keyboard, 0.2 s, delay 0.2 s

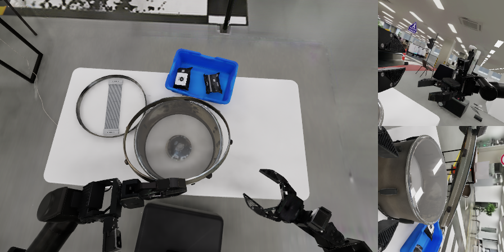R 202 640 1, -75 26 61, 64 0 77, 92. L -20 533 -15, 99 1 16, 5 93 -38, 24. Camera 861, 0 96 28, 100 0 0

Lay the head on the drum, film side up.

L> d1 f25 s8 i4 j1 x24
